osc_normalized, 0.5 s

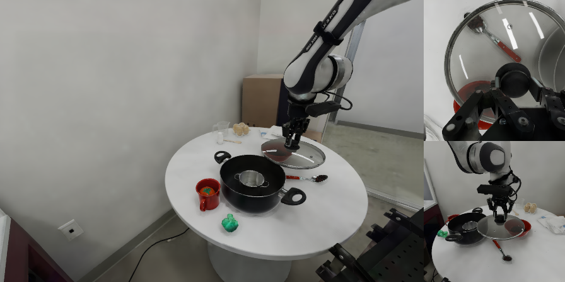R 542 -120 165, -4 3 -100, -6 100 3, 45. Camera 137 403 501, 82 -33 -47, -40 -91 -7

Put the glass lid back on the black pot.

[-0.042, 0.354, 0.038, 0.000, 0.000, -0.036, 0.88]
